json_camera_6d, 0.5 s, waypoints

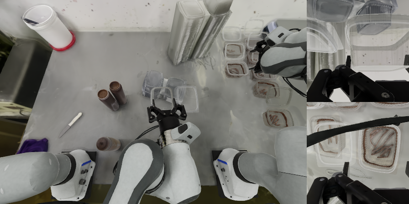R 525 -223 680, 2 -6 100, -3 100 6, 87. L 43 -7 536, -12 -71 70, -99 6 -11, 82. Camera 717, 0 -35 -94
{"right": {"position": [0.525, -0.223, 0.680], "rotation": [1.000, 0.026, -0.016, -0.025, 0.998, 0.059], "gripper": 0.087}, "left": {"position": [0.043, -0.007, 0.536], "rotation": [-0.036, 0.706, 0.707, -0.993, 0.056, -0.107], "gripper": 0.082}}

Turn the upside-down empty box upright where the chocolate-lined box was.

{"right": {"position": [0.525, -0.223, 0.680], "rotation": [1.000, 0.025, -0.017, -0.024, 0.998, 0.060], "gripper": 0.088}, "left": {"position": [0.062, 0.061, 0.505], "rotation": [0.035, 0.663, 0.748, -0.957, 0.237, -0.165], "gripper": 0.083}}
